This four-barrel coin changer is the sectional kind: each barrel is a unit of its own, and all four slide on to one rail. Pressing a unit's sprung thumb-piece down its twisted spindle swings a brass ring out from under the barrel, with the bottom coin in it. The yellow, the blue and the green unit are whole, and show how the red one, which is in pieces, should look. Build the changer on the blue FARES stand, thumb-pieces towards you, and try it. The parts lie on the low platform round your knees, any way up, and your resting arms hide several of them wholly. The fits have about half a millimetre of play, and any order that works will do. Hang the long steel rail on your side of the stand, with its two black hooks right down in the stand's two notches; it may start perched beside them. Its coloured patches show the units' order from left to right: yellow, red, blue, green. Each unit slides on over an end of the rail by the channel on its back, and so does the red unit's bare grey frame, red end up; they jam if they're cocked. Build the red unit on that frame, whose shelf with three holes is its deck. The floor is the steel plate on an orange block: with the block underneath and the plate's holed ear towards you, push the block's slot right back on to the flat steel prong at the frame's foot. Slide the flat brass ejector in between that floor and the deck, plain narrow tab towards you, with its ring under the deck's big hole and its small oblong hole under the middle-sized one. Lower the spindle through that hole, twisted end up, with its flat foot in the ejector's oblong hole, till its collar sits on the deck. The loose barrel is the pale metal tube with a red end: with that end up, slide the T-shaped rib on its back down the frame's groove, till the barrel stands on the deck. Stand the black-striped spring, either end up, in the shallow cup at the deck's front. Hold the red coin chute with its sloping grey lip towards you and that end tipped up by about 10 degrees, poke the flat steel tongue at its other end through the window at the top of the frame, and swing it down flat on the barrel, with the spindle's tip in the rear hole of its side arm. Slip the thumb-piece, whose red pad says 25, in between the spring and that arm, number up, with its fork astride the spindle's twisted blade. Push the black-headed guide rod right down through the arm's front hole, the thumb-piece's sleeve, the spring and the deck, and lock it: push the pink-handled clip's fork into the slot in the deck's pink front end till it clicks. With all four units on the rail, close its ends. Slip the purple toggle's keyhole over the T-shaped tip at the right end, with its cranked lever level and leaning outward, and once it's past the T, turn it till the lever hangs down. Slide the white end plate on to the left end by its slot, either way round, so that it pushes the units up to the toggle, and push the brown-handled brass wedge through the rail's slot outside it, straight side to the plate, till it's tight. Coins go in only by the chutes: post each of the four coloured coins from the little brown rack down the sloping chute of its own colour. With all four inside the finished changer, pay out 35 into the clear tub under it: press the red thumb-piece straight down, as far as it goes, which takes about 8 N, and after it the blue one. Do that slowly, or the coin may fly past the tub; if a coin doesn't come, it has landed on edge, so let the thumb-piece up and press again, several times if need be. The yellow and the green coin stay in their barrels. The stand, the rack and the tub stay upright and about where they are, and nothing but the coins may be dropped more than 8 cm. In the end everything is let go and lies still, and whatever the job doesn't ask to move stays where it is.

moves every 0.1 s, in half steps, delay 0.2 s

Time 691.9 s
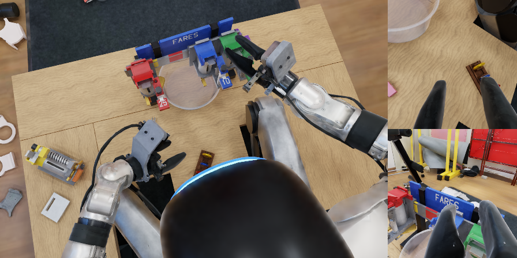C577 R523628324428510569567486573021e587607264 L490672279564565542564486424036e454628217

R572476530510520465500 L503510503519528534500
R572474530512522466500 L503508503519528534500
R571466527512522466500 L504508506521528534500
R571462527513522464500e501416498 L503508508521528534500
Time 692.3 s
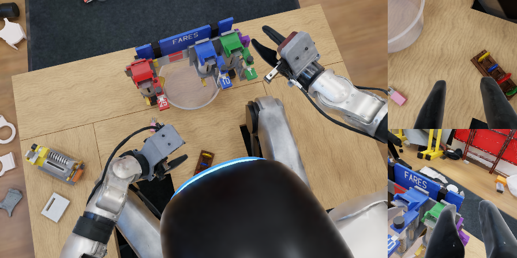C577 R534626327438521576569469565021e590596263 L491673279558571538553503415036e453627219

R569456526514522465500 L501506507521526534500
R566452523515522467500 L501504509521526534500
R541462517511516483500 L502502512521528534500
R514470512509508495500 L500502511521528534500
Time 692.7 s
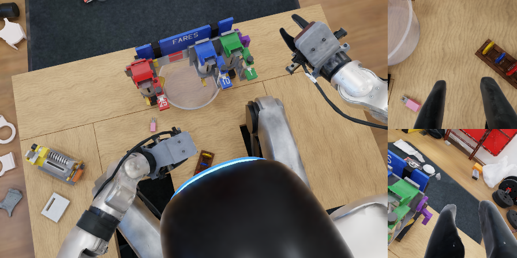C577 R547622330455530584567449554021e591584263 L492674279550578538536521409036e452626222

R500480511507502503500 L502502512521528532500
R501486509 L504500510522528531500
R501486507 L500498515523528533500
R501486507 L502498516523528533500
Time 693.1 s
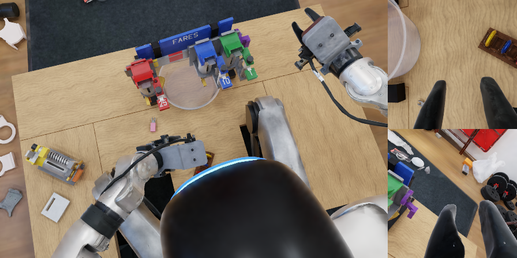C577 R549620331457529586568448551021e589578263 L492675281541582539515536408036e452624225

R501488507 L501498518523528533500
R501488507 L499500517521526532500
R501488507 L499498517522528531500
R503488508 L502496516522528531500
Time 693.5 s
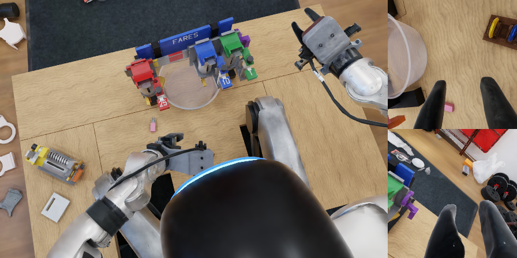C577 R549620331457528586568448551021e589578263 L492675283532584543489549413036e452623228

R503488508 L501496518521530532500
R501488507 L499498519523528533500
R503488508 L494500519521528532500
R503488508 L492502520521528532500
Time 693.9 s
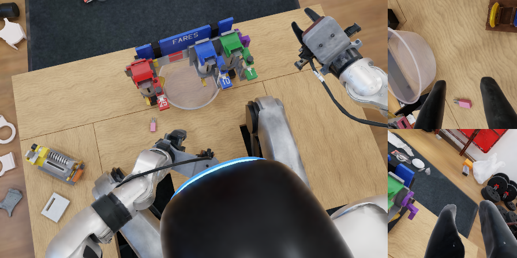C577 R549619331457528586568448551021e589578263 L493675285525584548469554422036e453622230

R501488507 L491502522521530532500
R501488507 L492504520521530532500
R503490508 L487506521519530534500
R503490508 L485508522519530534500
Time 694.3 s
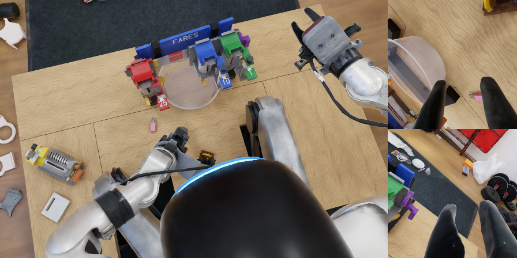C577 R549619331457528586568448551021e589578263 L492676287519583553447554435036e453621233

R503490508 L481508520517530533500
R503488508 L480508518517532533500
R503488508 L478508517514532534500
R503488508 L476510516514532534500
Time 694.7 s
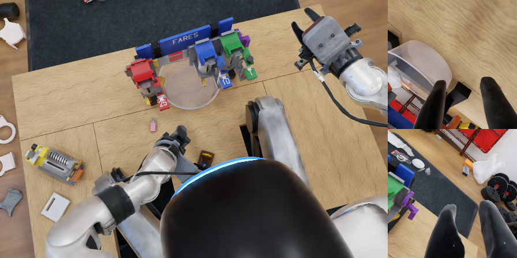C577 R549619330457528586568448551021e589578263 L489678289514581557427547451036e453620235

R501488509 L472510515512532535500
R503490508 L471510514512532535500
R503490508 L469510513510534534500
R503490508 L465510512510532534500
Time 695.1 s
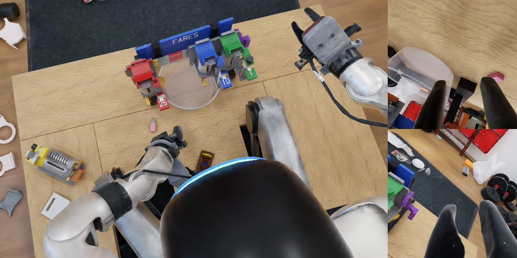C577 R549619331457528586568448551021e589578263 L485680291509580559410532471036e453618237

R503490508 L462510508507530535500
R503490508 L462508508504526532500
R503488508 L467504508505522526500
R503490508 L471502508502518520500
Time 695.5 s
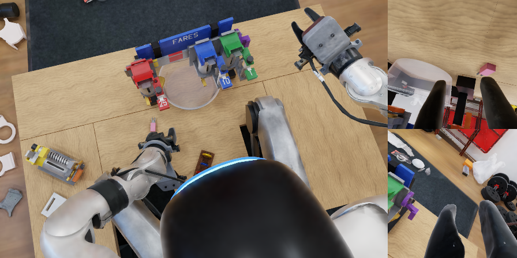C577 R549619331457528586568448551021e589578263 L480683291506580560402517486036e453617238

R503490508 L473500508503514519500
R503488508 L475500509504512517500
R503488508 L475500509504512517500
R503488508 L475500509502512516500
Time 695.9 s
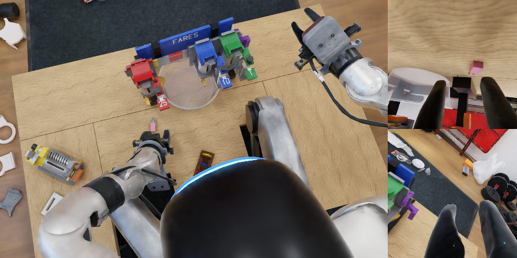C577 R549619331457528586568448551021e589578263 L477684291504581559400508495036e452615239

R501488507 L477498510503510514500
R501488507 L483496510503506510500
R501488507 L487494510504502506500
R503490508 L489494511505502504500
